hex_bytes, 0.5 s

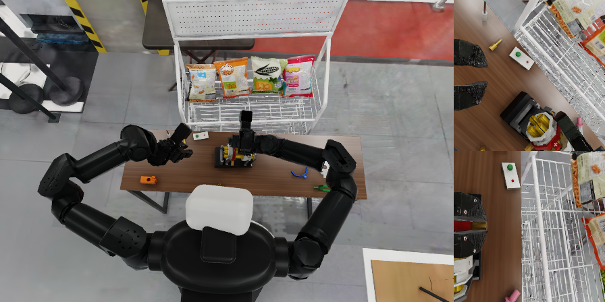R 23 1201 497, -20 89 40, 98 21 1, 12. L -179 1139 432, 25 89 38, 71 10 -70, 20. Camera 1327, -1 94 35, 100 1 0

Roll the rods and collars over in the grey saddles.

7E780A74B800800800BAF800800800800800800CC7
